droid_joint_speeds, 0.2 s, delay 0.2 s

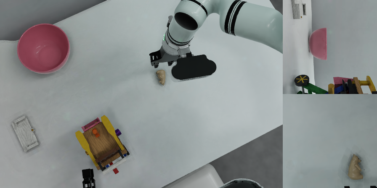R joints 64 95 -143 -45 83 62 228, 412 -160 64, 6 10 -99, 28 95 11, 33. L joints 30 -129 109 29 -161 -85 -274, 230 146 126, 95 -32 0, 0 0 100, 41. Camera 171 35 949, 21 -11 -97, -47 -88 0

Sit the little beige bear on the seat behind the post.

[-0.05, 0.21, -0.06, 0.21, -0.09, -0.16, -0.02, 0.45, 0.00, 0.00, 0.00, 0.00, 0.00, 0.00, 0.00, 0.34]
